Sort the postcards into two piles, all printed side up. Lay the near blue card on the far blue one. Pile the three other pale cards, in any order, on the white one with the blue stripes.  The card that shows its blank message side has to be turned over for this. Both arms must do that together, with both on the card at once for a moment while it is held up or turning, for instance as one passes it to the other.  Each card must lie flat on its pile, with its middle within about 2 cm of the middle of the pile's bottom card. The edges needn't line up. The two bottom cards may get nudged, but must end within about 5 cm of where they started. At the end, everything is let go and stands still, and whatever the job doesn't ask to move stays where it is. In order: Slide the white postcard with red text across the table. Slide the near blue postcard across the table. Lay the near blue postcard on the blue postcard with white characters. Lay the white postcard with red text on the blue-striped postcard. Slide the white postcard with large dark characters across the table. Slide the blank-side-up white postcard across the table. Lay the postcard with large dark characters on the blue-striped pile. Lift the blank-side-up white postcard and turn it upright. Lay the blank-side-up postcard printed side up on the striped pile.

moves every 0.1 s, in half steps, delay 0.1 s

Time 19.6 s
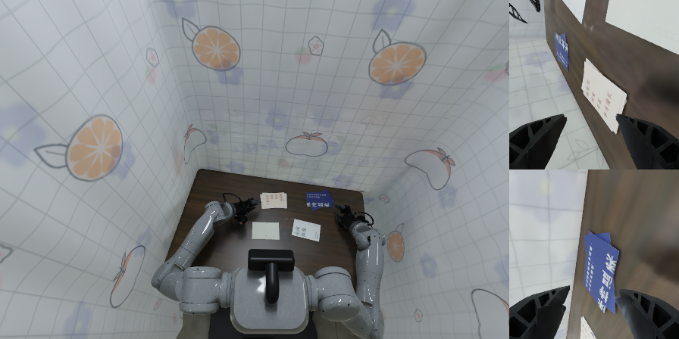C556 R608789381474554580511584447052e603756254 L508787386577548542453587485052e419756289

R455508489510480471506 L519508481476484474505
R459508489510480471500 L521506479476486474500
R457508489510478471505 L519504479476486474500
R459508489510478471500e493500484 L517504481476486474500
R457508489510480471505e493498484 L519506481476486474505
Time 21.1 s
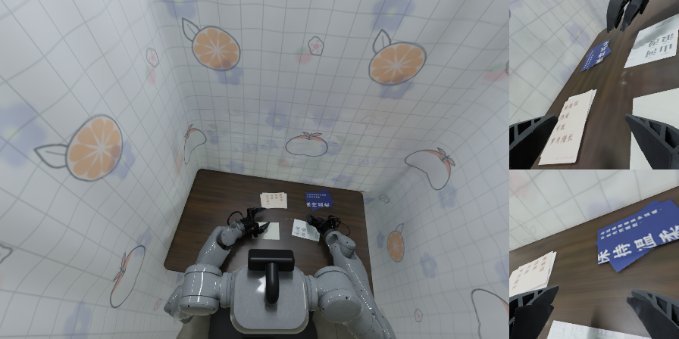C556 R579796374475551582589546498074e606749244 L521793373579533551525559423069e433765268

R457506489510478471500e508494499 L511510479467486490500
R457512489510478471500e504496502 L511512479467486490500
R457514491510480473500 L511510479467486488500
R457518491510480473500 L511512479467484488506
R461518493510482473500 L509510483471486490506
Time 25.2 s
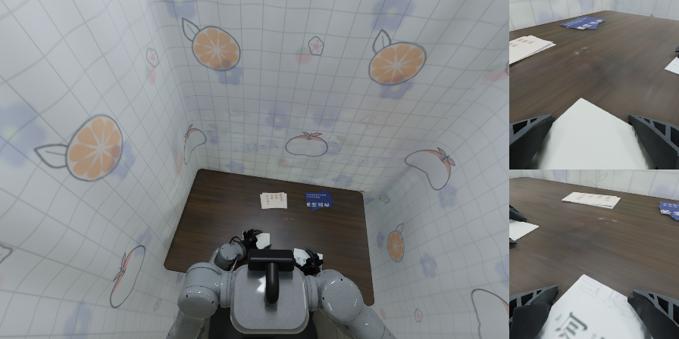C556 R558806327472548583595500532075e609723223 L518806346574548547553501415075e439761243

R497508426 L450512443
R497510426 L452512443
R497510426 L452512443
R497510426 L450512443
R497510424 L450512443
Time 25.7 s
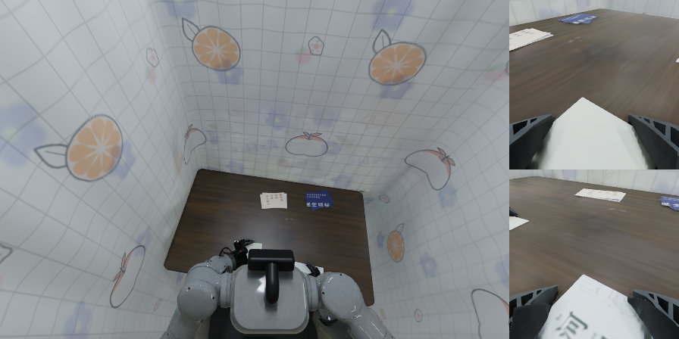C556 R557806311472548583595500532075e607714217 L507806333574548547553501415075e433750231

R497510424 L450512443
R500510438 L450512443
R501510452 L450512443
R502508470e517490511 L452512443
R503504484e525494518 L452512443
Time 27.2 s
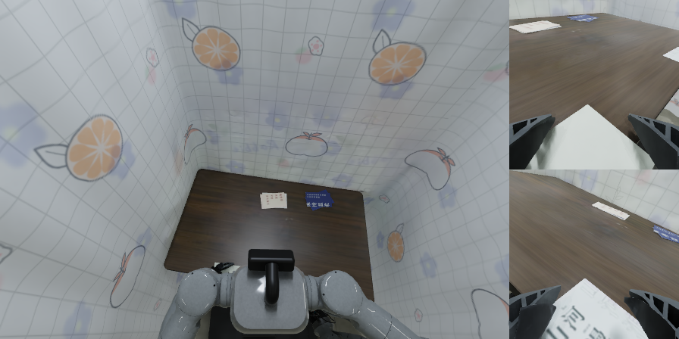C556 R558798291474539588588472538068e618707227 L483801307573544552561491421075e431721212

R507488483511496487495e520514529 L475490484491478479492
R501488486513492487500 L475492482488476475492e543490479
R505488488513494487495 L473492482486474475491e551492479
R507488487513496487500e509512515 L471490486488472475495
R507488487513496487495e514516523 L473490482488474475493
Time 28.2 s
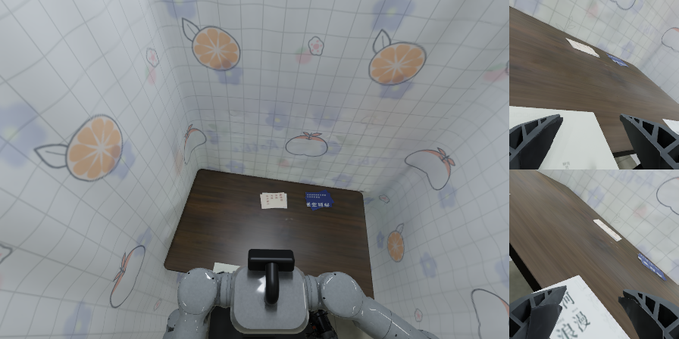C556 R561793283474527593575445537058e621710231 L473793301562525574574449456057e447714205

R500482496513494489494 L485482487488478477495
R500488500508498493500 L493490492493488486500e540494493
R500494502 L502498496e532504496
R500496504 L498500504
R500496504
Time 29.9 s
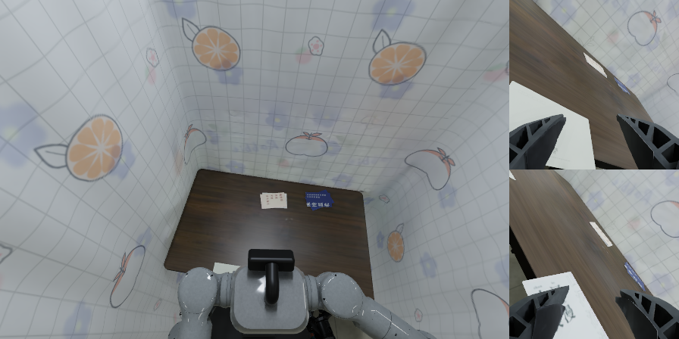C556 R562791280478522595561427531052e619711230 L470791296551518584564427477052e457712203

R514512473508504467500e480514477 L494512474490478469500
R510514473506504468500 L496512472488480469500
R512514473506506468500 L498512470488480469500
R508518477508506467500 L498516472488480467500e536508504
R507524482508504465500 L498522474488480467500e536512506
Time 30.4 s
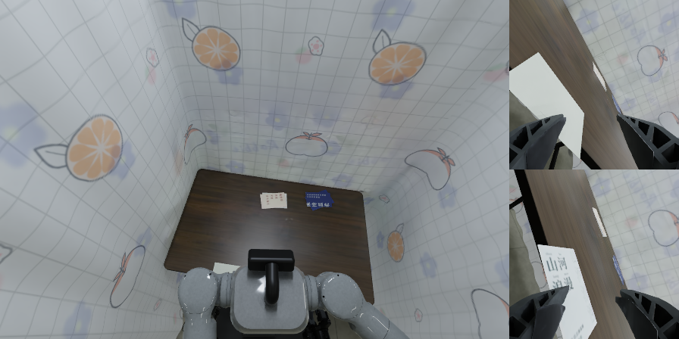C556 R565794273489521597537410523052e612715223 L470793289540514591543410495052e465714203

R501536490508506465500 L491530491490478471500
R498546496508506465500 L494540496490480469500
R496548500508506467500 L494546502490482469500
R496546500508506467500e428538467 L494548502490482469500
R497532510510504477491e436530474 L497536510496484474493
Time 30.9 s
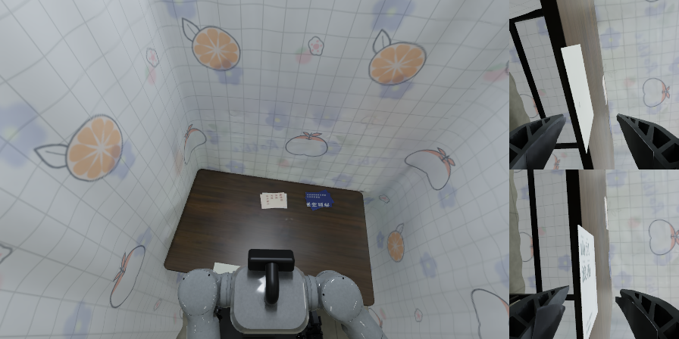C556 R564803271499515599509402515052e600723215 L468802288527513595515401509052e470720205

R505520520511504487491 L501526516501488480493
R506508530514502493485 L506512526509496487485
R502504532516500497489 L508502532516500495488
R502502528514500499487e468518494 L506500532514500497486
R504502526510500499492e465512488 L506502526512500497491
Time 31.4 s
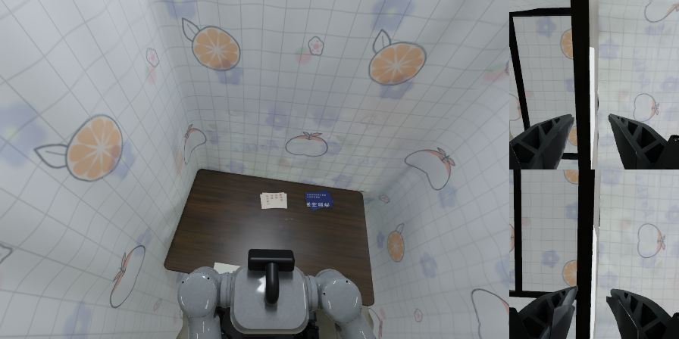C556 R564806277501503600501400503033e591730213 L468806293522504597501400504033e470728208

R509504511504504498470 L503502514506500498469
R506504500500502498473 L500502504500500500473e488502499
R502502498498500498486 L500500498500500500487e488498497
hold
hold
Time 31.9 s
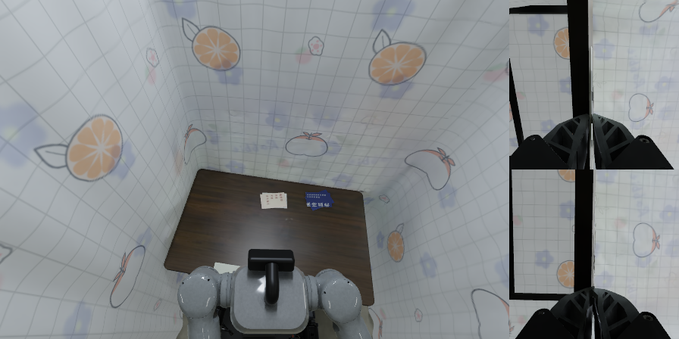C556 R564806280502500600500400500001e587731212 L469806296522500598500400500001e469731210

hold
R500470504 L500478502
R501438508496500500500 L500456504498500500500
R507428518 L503440514496500500500
R514434525 L503434520
R520442533e528446496 L506432532
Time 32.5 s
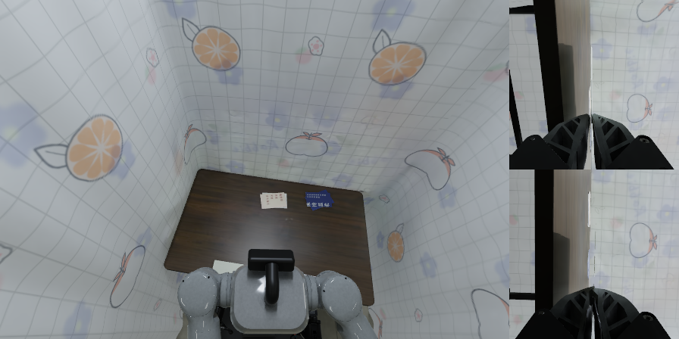C556 R565795283502502600500400502001e593722211 L469798298522502597501400502001e471724207

R520448533496500500500e528448500 L509436540498500500500
R520454531 L507442540
R518458527 L506448536
R509478515 L503472520
R502494504 L502488506e494490496
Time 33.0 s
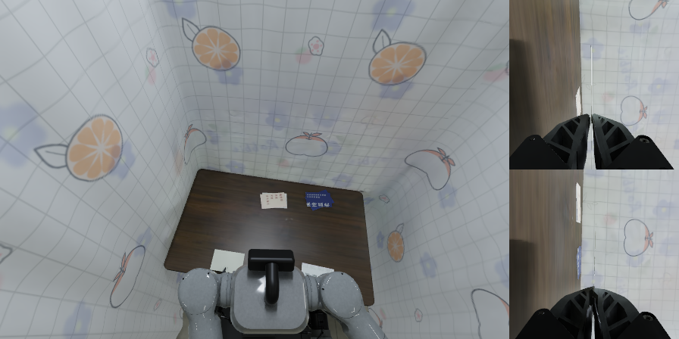C556 R570784290502503600500400503001e600712211 L471784307522503597501400503001e474715205

Le492494497
hold
hold
hold
R497500514498498500500 L505498512500504506500
R492498527498496500500 L507496522501508510500
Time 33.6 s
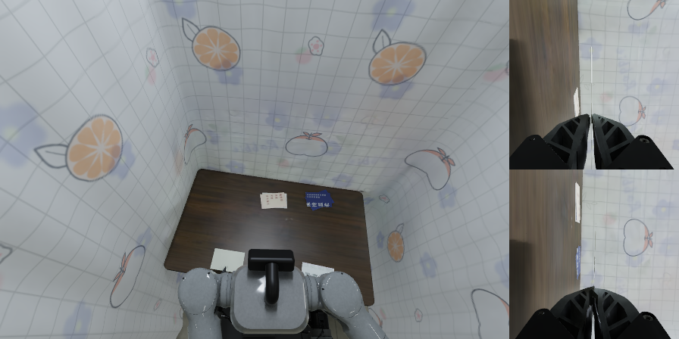C556 R570784291502504600500400504001e601711212 L471784307523503597501400503001e473715205

R485494547498492500500 L513492539505514518500
R480494561498488500500 L515490551508518524500
R479492570500488500500e551520545 L516486557510520523500
R479492570498488500500e554524553 L516486557510520523500
R473492568498486500500 L516486557510520523500
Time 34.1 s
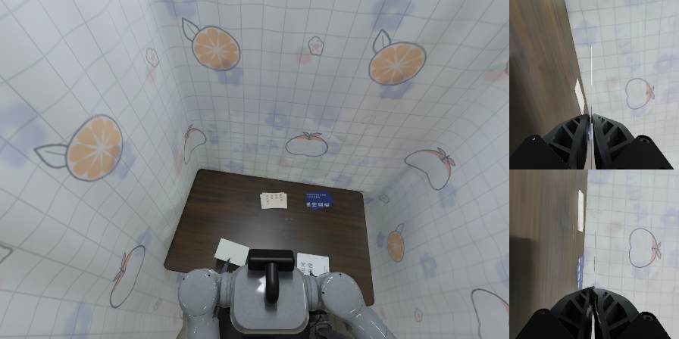C556 R566784304494508600499400508001e608714218 L475782318536505593519402498001e469721206

R475492568498488500500 L518486557510520523500
R476492568498488500500 L518484555510520523500
R476490568498488500500e533520550 L515482551512518523500e479546519
R477490570498488500500e534520552 L513480543516516523500e481542519
R475490568498486500500 L511478539517516521500
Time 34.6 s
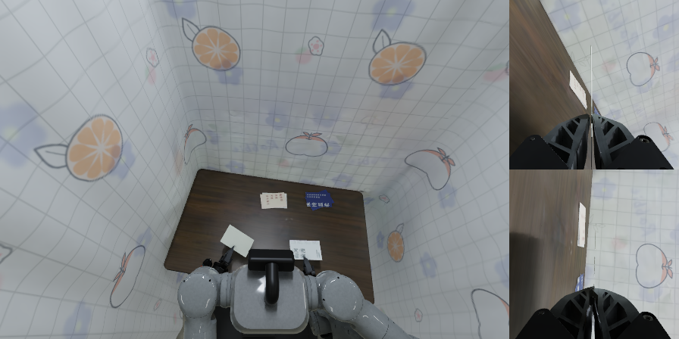C556 R560783321484513598498401512001e617718229 L480779330550507586538409485001e462731209

R476492568498488500500 L508476536519516521500
R479494570496488500500 L508476534520516523500
R479494572494488498500 L508476532519514521500
R479494572492488499500 L508474534519514521500
R477494570490488499500 L510474531519516521500
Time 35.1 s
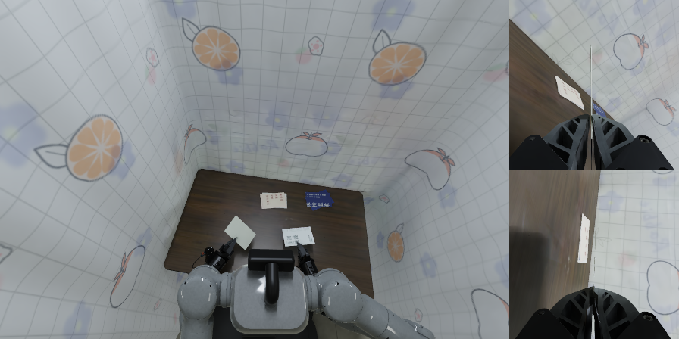C556 R555784337473520594495402520001e622723239 L482775339561505579551421466001e454740215

R479494570490488499500 L510474533522516523500
R479492572492488499500 L510476533522516523500
R479492572492490497500 L510474531519516521500
R479492572492490497500 L508474532519514521500
R477494572490488499500 L510476531519516521500
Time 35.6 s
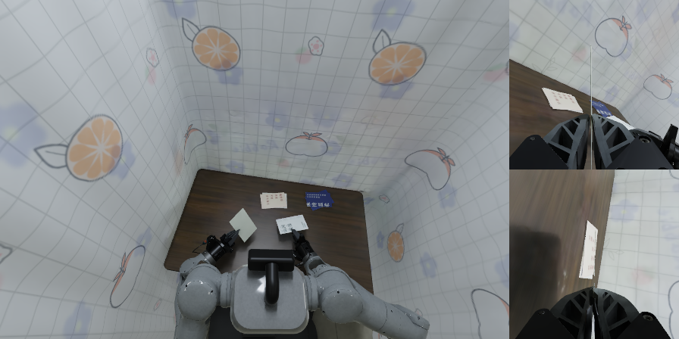C556 R549785354465532588490405531001e623729249 L485769346570505571559439446001e444747223

R479496574490490499500 L510476531519516521500
R481494573490490499500 L510476531519516521500
R481496571490490499500 L510478531519516521500
R483496573492490497500 L510478531519516521500
R481496573490490499500 L510480531519514521500
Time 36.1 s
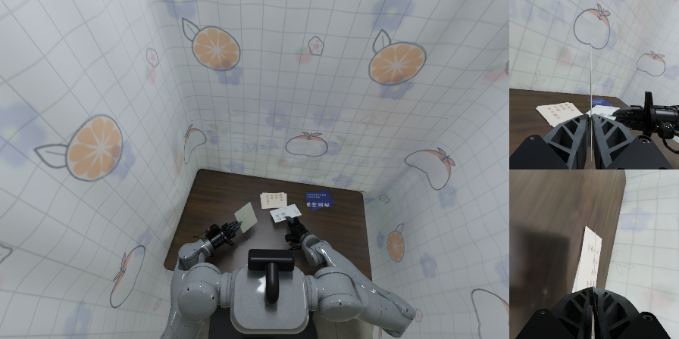C556 R543787370457544579485410542001e621739261 L488763354579508561559462429001e434753234

R481496573490490499500 L510480531519514521500
R481496573490490499500 L510478529517516521500
R482496567490492499500 L510480527517514519500
R487494549496494498500 L505486520511510513500
R488504535498496498500 L505490516509508511500
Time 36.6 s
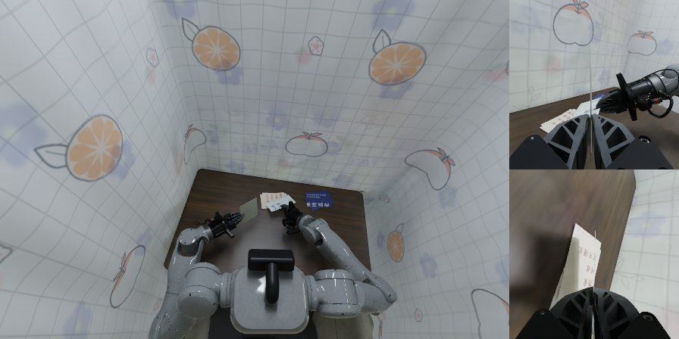C556 R539787386451553570480416549001e615747275 L490758361584513553555484418001e425756247

R488516527 L505490518511508511500e490508533
R488516525 L505490516509508509500e492506533
R491514519498498500500 L503492514507506508500
R493512513 L503496510504504506500
R495510510 L503496508504504506500
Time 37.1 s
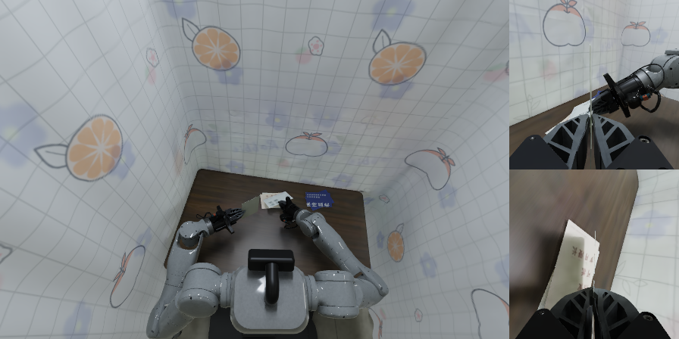C556 R536790392450554568478417551001e611751281 L491756364586517549550494414001e422757254

R494510506 L500496506504504506500
R496510506 L500498506
R497510508 L500498506502502504500
R494510506 L500498506
R494508506 L500498506502502504500
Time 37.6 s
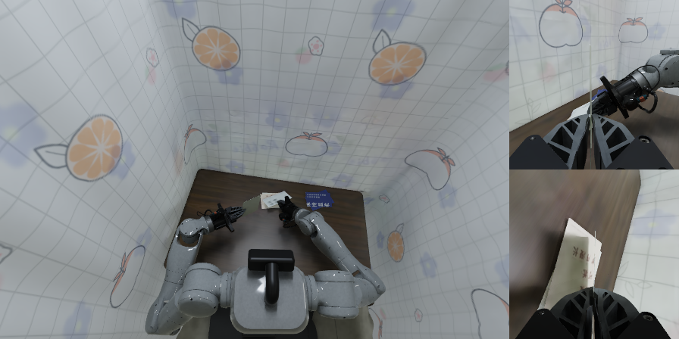C556 R535793393450554567478417551001e609752283 L492755365586518547548498413001e420756257

R496506504
R498502504
hold
hold
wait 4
R500498502500500500514
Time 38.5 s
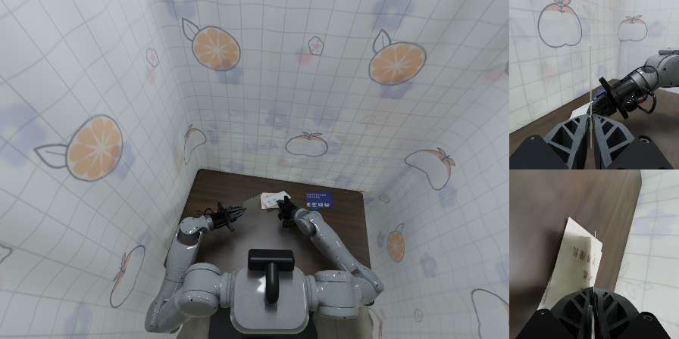C556 R535793394450554567478417551001e608752283 L492755366586519547548500412001e420756259

R498496504500500500510
R497498508500500500521
R497500508500500500515
R497512508500500500522
R497522508498500500515
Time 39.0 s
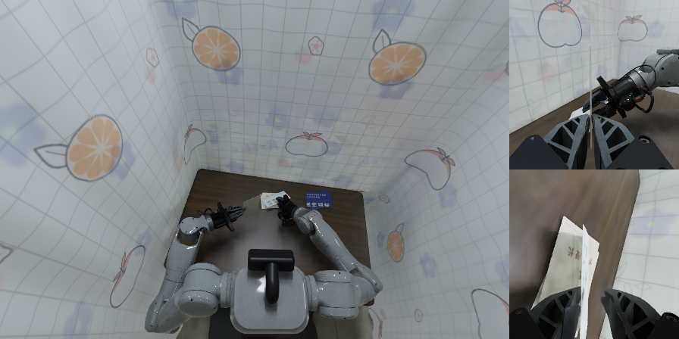C556 R534793396450554568478416550027e607753284 L492755366586519547548500412001e420756259

R498526506498500500519
R500524504500500500513
R511516485500500500508
R524508468
R533478458
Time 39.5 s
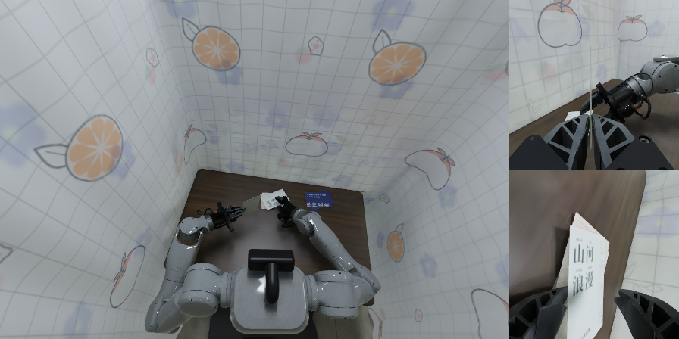C556 R535798395450554567478417551050e607753284 L492755366586519547548500412001e420756259

R533454454
R529440460
R526438466
R515462483
R506488494
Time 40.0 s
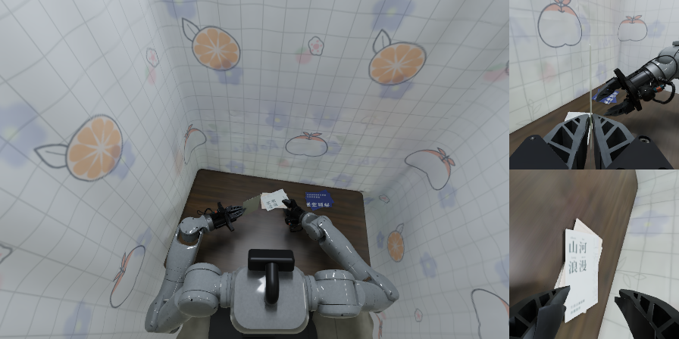C556 R542787386450554567478417551050e617745276 L492755366586519547548500412001e420756259

hold
hold
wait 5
R502490496494498504500
R503482492489498509500
R509468489481496515500
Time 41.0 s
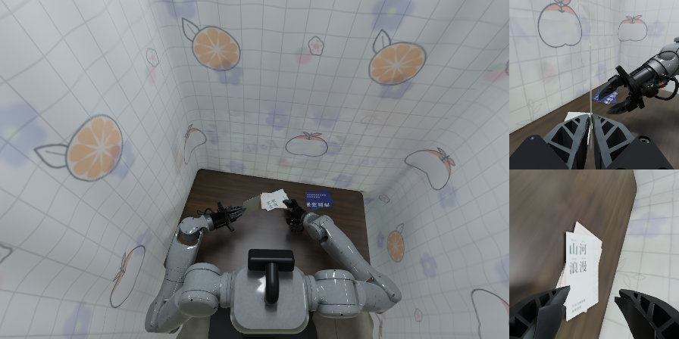C556 R542785384448555565480418554050e618744275 L492755366586519547548500412001e420756259

R509458485475494522500
R515452491477496522500
R517456489475496522500
R517456489475496522500
R517456489475496522500
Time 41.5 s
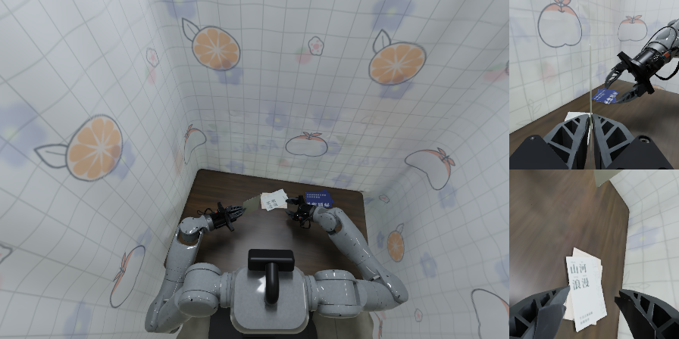C556 R543775379433557548492431572050e621739277 L492755366586519547548500412001e420756259

R515456489473496522500 L512500499502506500500
R515456491473496522500 L522500501502510500500
R515456491476496524500 L538498501500516500500
R517456489476496524500 L548498501500522500500
R517462489475496522500 L552498500500524500500
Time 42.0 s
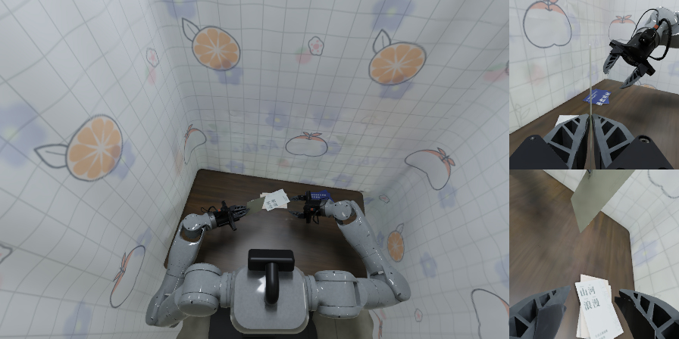C556 R546764373419550529501451587050e622736280 L498755366590519539539500408001e419757265

R515466491473496522500 L552498502500524500500
R513472489473496522500e491510515 L554498500502524500500
R513476489474496524500 L554498502502524500500
R511476487474496524500 L554498500500524498500
R513478489474498524500 L554496502500524498500
